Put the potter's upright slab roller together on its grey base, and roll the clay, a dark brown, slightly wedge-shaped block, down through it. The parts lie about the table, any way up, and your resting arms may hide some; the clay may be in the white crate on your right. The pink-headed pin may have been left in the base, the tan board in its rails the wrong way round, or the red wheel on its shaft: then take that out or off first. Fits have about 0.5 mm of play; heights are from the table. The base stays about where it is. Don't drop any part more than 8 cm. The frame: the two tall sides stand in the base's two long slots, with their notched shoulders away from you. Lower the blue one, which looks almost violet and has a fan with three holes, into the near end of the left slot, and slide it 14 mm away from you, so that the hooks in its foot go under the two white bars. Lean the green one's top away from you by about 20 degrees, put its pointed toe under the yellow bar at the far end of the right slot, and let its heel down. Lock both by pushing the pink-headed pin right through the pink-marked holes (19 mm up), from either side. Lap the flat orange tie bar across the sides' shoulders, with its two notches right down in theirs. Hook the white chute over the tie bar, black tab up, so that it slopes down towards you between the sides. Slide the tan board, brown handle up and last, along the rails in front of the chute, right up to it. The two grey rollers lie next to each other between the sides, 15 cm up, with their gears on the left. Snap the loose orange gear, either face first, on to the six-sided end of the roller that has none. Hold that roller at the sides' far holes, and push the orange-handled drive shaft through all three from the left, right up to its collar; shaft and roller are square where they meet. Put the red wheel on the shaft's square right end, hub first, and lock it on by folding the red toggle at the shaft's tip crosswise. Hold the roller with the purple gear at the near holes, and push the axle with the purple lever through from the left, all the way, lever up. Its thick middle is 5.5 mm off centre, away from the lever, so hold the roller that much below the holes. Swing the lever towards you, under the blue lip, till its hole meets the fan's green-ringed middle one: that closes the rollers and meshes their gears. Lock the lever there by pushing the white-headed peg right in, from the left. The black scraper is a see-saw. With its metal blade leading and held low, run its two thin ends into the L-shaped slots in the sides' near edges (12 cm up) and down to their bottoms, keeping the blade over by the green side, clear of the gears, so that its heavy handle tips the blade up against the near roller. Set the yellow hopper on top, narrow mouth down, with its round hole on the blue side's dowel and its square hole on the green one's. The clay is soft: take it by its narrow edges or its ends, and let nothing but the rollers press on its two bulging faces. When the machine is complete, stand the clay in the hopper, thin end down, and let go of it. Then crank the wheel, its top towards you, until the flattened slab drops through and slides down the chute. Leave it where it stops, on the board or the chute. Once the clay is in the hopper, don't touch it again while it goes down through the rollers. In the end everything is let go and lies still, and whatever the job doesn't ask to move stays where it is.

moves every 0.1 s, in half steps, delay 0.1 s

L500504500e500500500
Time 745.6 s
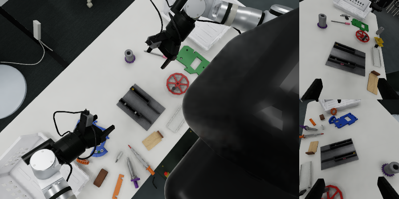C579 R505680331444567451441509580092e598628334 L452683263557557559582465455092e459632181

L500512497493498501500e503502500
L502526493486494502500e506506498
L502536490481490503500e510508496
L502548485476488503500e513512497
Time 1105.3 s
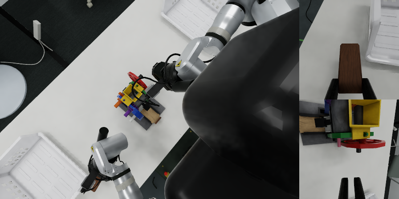C579 R508680310461590520432457559011e573610346 L441714204468576443413501550038e493653185

hold
R504504504e511500501
R514518525496502501500e539498505
R532534551493506501500e576490507
R556546584494510500500e602480506
R576548601497510500500e616466501
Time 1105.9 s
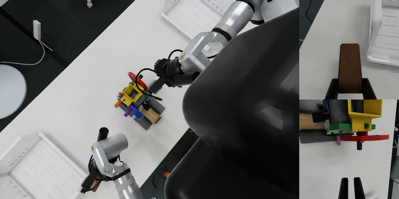C579 R511684316459590516433458561011e583609347 L441714204469576443413501549038e493653185

R595544613503508497500e615452494
R607536608506502495500e603442489
R606526596507498493500e584438487
R592516576507498493500e560446487
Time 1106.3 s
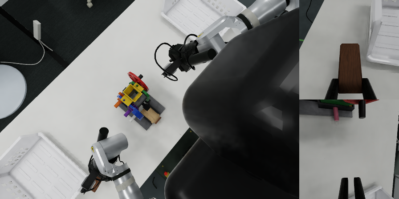C579 R527691336458589517434457561011e603600346 L441714204469576443413501549038e493653185

R561508548506498495500e535464491
R529502520e513484497
R508500506
hold
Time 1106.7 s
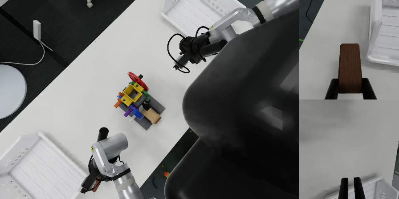C579 R537692344460590519432457559011e610593344 L441714204469576443413501549038e493653185

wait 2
L500498506501500501500e500500500
L499496517507498505500e501500504
L501492534512496511500e501502507
L502488554519492515500e503504513
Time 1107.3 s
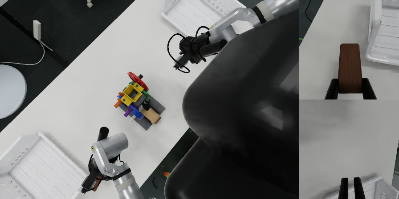C579 R537692344460590519432457559011e610593344 L442714206467577445412496547038e493653185

L503482570524490518500e505504517
L504476582530488522500e504504520
L509470594535488525500e506504522
L514462603541486525500e508506525
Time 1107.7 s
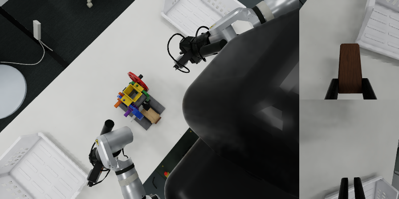C579 R537692344460590519432457559011e610593344 L443710219461581456410477537038e494653188

L518456607545482524500e508506527
L522450612550480523500e508504530
L526442613553478520500e508504530
L530434612556478517500e508504530
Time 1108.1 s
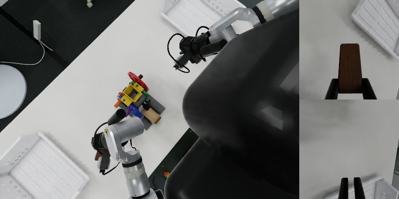C579 R537692344460590520432457559011e610593344 L447701241452584477413453510038e496654193

L535428608559478515500e510502529
L538424603560476511500e511502530
L541420597562476506500e511502530
L543418590561476502500e510500529
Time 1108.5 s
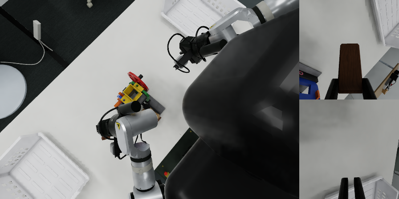C579 R537692344460590520432457559011e610593344 L454687261445584503419448472038e498655199

L543418579558478499500e510500529
L543418569555480496500e510500526
L540420560553482493500e510500526
L538426552549482492500e508498525
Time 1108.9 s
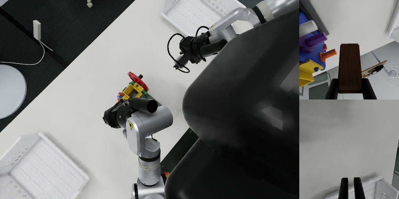C579 R537692344460590520432457559011e610593344 L464669278444578530427472437038e500655204

L536432543543484491500e507498520
L531442534536488492500e507498517
L523452525529492493500e505498512
L516464518522494494500e502500509
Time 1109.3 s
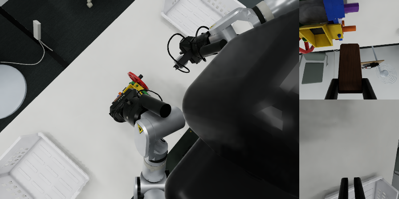C579 R537692344460590520432457559011e610593344 L470659284445572542433493426038e501655207

L511476512514496498500e502500506
L504488507e501500501
L501494504
L500496503
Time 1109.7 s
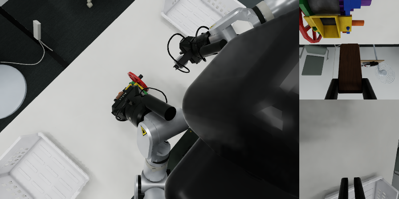C579 R537692344460590520432457559011e610593344 L471655285446570546435500424038e502655209

L500496503
L500496503
L500496503
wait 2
L510508515e494498505
L534532542500502500500e481494517
L549552555e472492525
L539546543e475492523
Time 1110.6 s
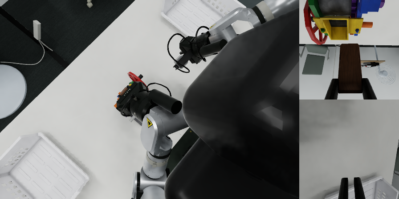C579 R537692344460590520432457559011e610593344 L477661293446569547435502424038e499654211

L516522518e487496512
L501506504
hold
hold
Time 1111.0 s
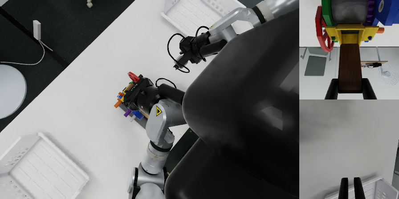C579 R537692344460590520432457559011e610593344 L479663295446569548434500425038e497653213

hold
L499514499
L499524499
L500524494
L502522496e523506487
L500524497497498500500e528506486
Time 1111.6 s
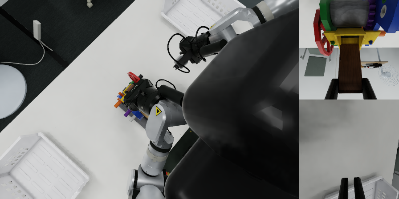C579 R537692344460590520432457559011e610593344 L479666295446569548434500425038e497654211

L500526494
L500520497
L500520497
L499520496
